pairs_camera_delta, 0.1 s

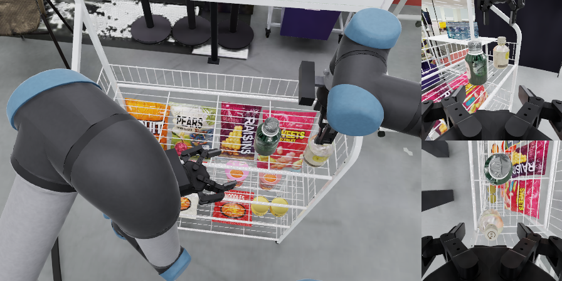R 253 -38 736, 1 47 88, 14 -88 46, 84. L 38 68 783, 89 -21 40, 39 81 -44, 85. Camera 1071, -1 -47 -88

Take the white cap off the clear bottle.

R: position x=+6 y=+3 z=+5 rotation rx=-0.2 ry=+0.0 rz=+0.1 grip=+1 | L: grip=+1
